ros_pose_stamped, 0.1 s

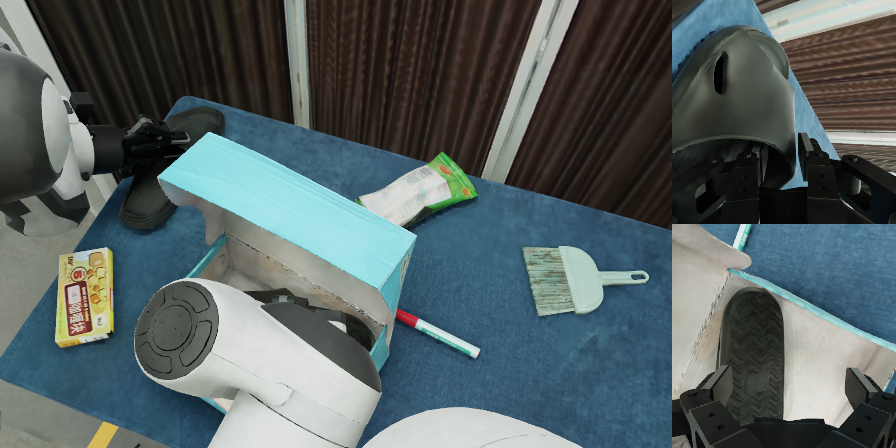R 311 132 157, 31 -9 -95, -90 -34 -27, 85. L 590 519 65, 75 -43 -50, 34 -40 85, 25. Camera 109 -9 859, 48 23 -84, 43 -90 0
right_pose: {position: {x: 0.3108, y: 0.1317, z: 0.1572}, orientation: {x: -0.802, y: 0.574, z: -0.155, w: 0.055}}
right_gripper: {position: 0.0849}
left_pose: {position: {x: 0.5901, y: 0.5190, z: 0.0655}, orientation: {x: 0.785, y: 0.365, z: 0.289, w: 0.409}}
left_gripper: {position: 0.0250}

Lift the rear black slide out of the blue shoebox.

right_pose: {position: {x: 0.3108, y: 0.1318, z: 0.1572}, orientation: {x: -0.802, y: 0.574, z: -0.155, w: 0.055}}
left_pose: {position: {x: 0.5596, y: 0.5185, z: 0.0900}, orientation: {x: 0.784, y: 0.359, z: 0.286, w: 0.419}}
